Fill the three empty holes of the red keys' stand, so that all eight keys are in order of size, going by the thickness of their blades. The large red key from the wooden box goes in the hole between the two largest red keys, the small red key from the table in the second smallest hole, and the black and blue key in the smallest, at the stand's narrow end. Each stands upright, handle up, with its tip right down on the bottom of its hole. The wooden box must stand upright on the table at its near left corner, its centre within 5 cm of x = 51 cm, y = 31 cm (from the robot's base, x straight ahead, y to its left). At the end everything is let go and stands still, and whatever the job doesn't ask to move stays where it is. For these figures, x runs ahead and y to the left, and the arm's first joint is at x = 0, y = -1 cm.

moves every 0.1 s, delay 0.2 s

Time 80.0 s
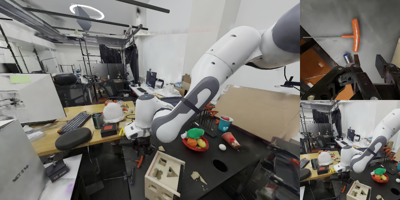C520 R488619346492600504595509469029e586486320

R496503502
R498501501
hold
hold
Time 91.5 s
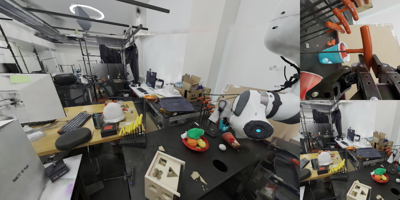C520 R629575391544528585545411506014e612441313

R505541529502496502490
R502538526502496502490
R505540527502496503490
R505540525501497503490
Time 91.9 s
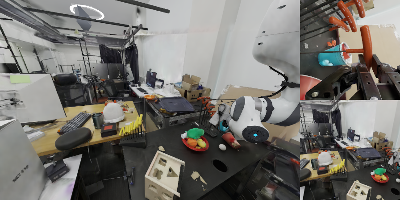C520 R634582397544526586543410505014e609448319

R505538524501497504490
R505535521501497504490
R504531518500497504490
R503527515500497504490
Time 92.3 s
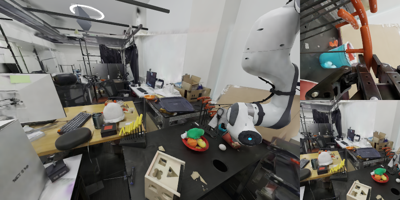C520 R638590403544524587542410504014e606456325

R500523512500497504490
R498521510500497505490
R497519509499497505490
R497519508499497505490
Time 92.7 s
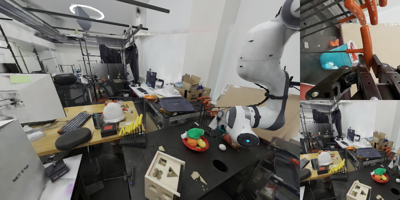C520 R642595406544523587542409504014e605462329

R498518508499497505490
R498519508499497505490
R497518507499497505490
R495517505499498505490
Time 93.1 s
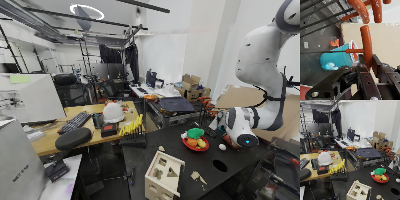C520 R643596408543523587542409503014e605464331

R493515504499498505490
R492514503498498505490
R492513502498498505490
R492513502498498505490
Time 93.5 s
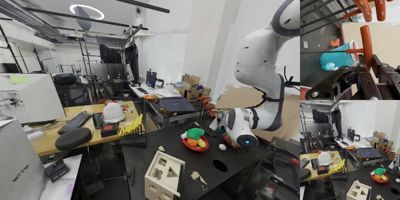C520 R644598409543523587542409503014e605466332

R494511501499498504490
R495508500499499503490
R497506500
R497503500
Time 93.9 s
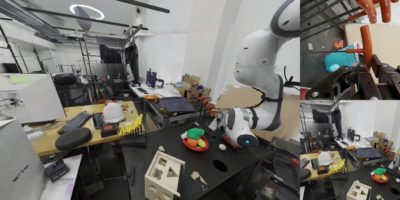C520 R643600410541525588545411505014e605466332

hold
hold
hold
hold
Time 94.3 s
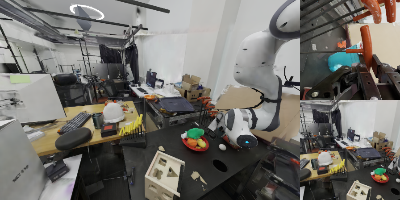C520 R642601410541526588546411505014e606467333

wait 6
R503501501
R505504502
R505505502
R506507504
R507508505
R506508505
R506509507
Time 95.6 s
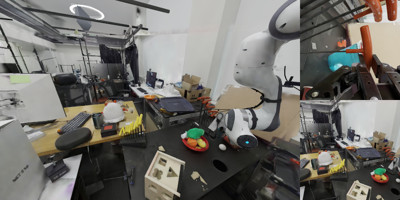C520 R643602410541526587546411505014e606467334

R506509508
R504507507
R503506506
R502504504
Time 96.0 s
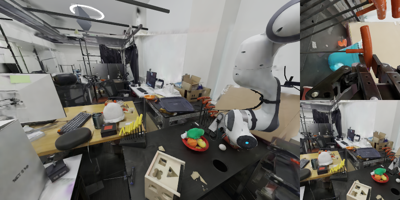C520 R644603411541526587545411506014e606469335

R502504503
R502503503
R502503503
R502502503
R501502502
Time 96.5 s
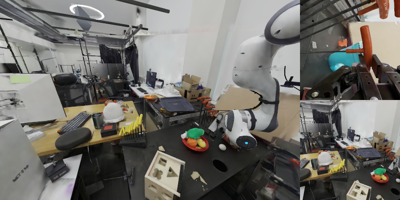C520 R645604411541526587545411506014e606470335

hold
hold
hold
hold
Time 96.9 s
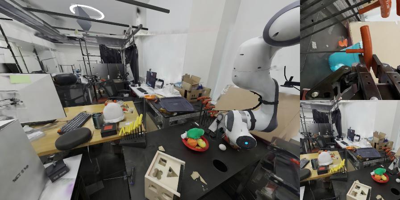C520 R645605412541526587546411505014e606471335

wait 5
R499500501
R500501502
R502502503
R503503504
R503504504
R503505504
R503505503
R503506503
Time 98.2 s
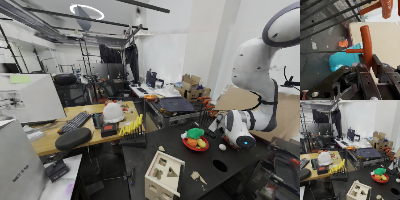C520 R645605413540526588546411505014e606471336

R502505502
R502505502
R502504501
R502503501
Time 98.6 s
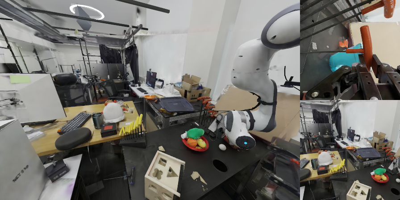C520 R646606413540526588546411505014e606472336

R502502501
R502502501
R502502501
R502501501
R502501501
R502500501
R502500501
R502500501
R502500501
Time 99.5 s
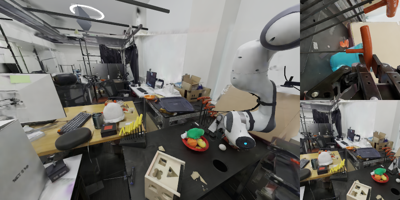C520 R646607414540526588546411506014e606473336

hold
hold
hold
hold
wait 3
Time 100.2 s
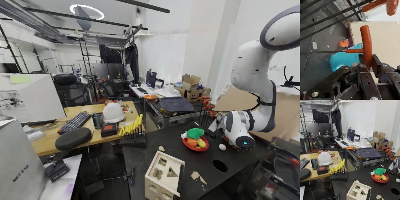C520 R646607414541526588546411505014e606473336

hold
R496500498501500497490
R493499497501500495490
R488497497502499490490
R484495495504498486490
R479494496504496482490
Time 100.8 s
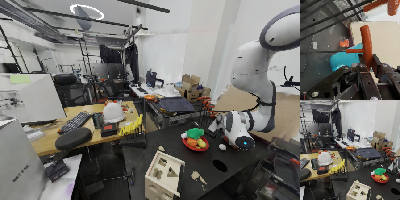C520 R646607414541526588545411505014e606474336

R477494496504494480490
R477494499502491480490
R478494501500489481490
R483493501500491486490
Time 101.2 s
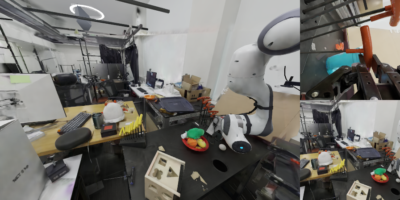C520 R642606414540519590532405505014e602477335

R485493503499491488490
R486494504497491489490
R488494504498492491490
R490496503498493493490
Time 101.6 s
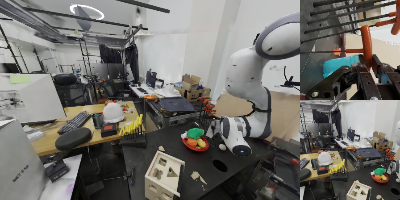C520 R638606415535515592520402509014e599479333

R491497502498494494490
R492499501498495495490
R493500501498496496490
R493501500499497496490
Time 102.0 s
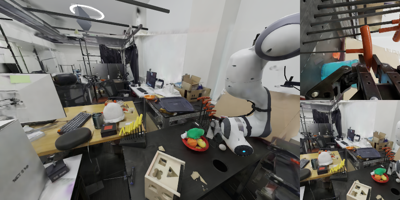C520 R637606416532516594515402511014e599480333

R494502500499497497490
R494502499499497497490
R494502499499497497490
R494502499499497497490
R494502499499497497490
R494502499499497497490
R494503499499498498490
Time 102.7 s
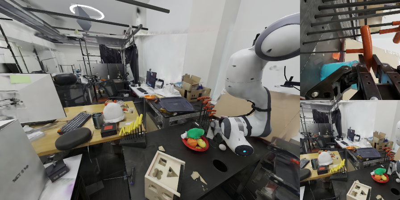C520 R637606416531516594514402512014e598480333

R495503499
R496503499
R497503499
R498503499
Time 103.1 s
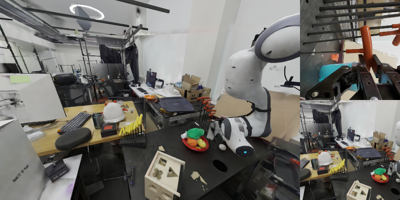C520 R636606416529515595511401512014e597481332

R498503499
R498503499
R498503499
R498503499
R498503499
R498503499
R498503499
R498503499
R498503499499500501514
R498503499499500501512
R498503499499500501512
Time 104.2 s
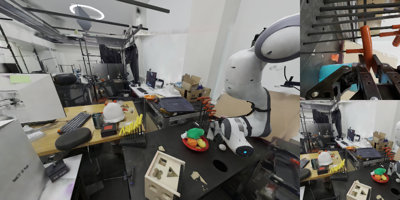C520 R636606416529515595511401512014e597481332

R499500499500500500505
R501497499
R502497499
R502497499
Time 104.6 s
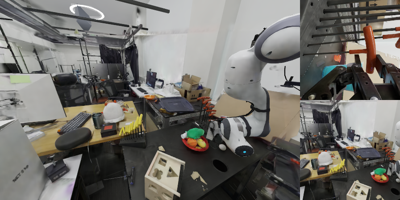C520 R635608416529517594512402514027e597481332

R502497499
R502497499
R502497499
R502497499
R502497499
R502497499
R501497500
R501497500
R500497501
R500497501
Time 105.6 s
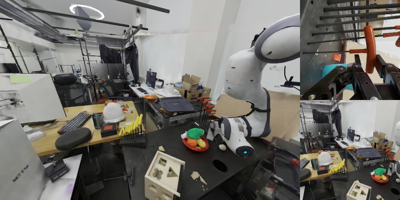C520 R635608416529517594511402514027e597481332

R500498501
hold
R497498493
R494497486
R491487482
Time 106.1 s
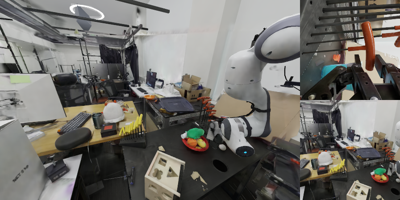C520 R635607416528516594511402514027e596481331

R489477481
R487462483
R486450485
R478450484498503503500
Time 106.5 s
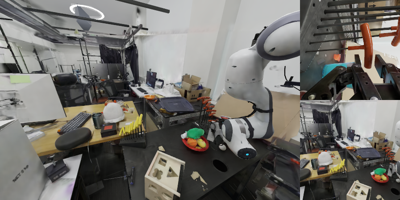C520 R633606412528516595511402514027e596478330

R472454481496506505500
R471464480494506506500
R465476477492507508509
R462485475491508509509
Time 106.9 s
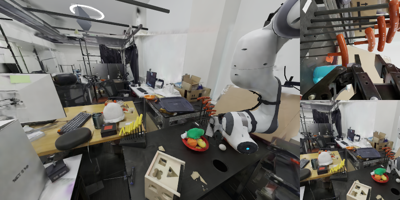C520 R626594409529517594513402513027e597466325

R459491474490509510506
R468495479492507508500
R466496480491507508500
R465498481491507509500
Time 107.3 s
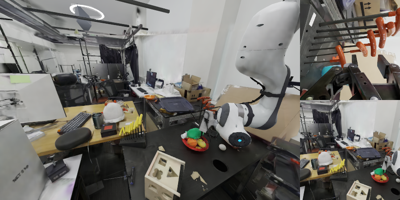C520 R615589403534526591522404519035e600456319

R459498479490508510500
R465498484492507509500
R462497483492507509500
R461498482491507509500
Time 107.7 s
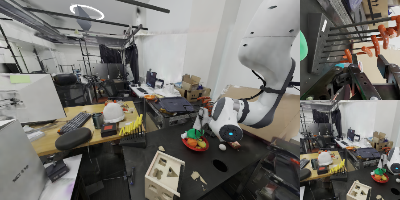C520 R605588398537535586531408524035e602451316

R456499480490508510500
R462499484492506509500
R461499483492506510500
R459500482491507510500
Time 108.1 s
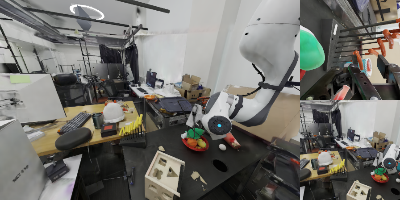C520 R595587393540544581540413527035e603448313

R455500479490508511500
R461500484492506509500
R460500483492506509500
R459502482491506510500
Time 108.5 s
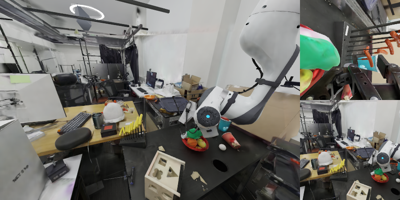C520 R584586388541552575549418530035e604446311

R454503479490507511500
R461503483492506510500
R460503483492506510500
R458504482491507510500
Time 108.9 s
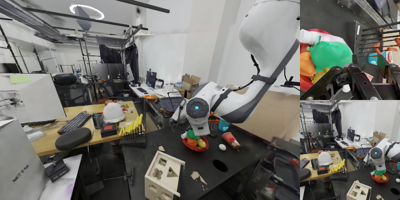C520 R573585383541560568557425532035e603446310

R454505480490508511500
R460505484491506510500
R459507484491506510500
R458510483491507511500
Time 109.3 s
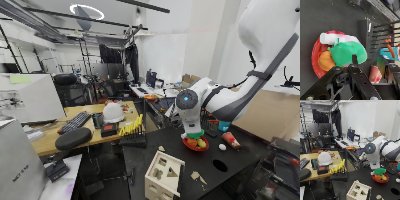C520 R563585377540568561565432533035e603446309

R453512480490508511500
R459513484492506509500
R457515483491506510500
R455517482491507510500
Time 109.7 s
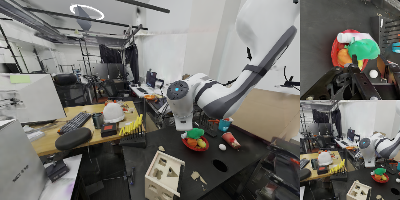C520 R552584372537575554573440533035e602446309

R451517480490508511500
R457515485492506509500
R456516483491506510500
R454518482491507510500
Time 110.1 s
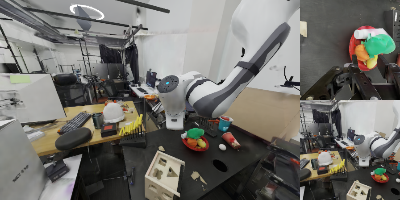C520 R542585366534582547579448532035e601448310

R450519479490508511500
R457517483492506510500
R455518482492507510500
R453519481491507511500
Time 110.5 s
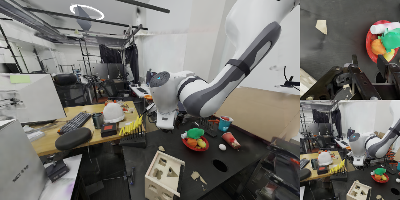C520 R532587360530587539585457530035e598451311

R448520478490508512500
R456518483492507510500
R455519482492508510500
R453520480492509510500
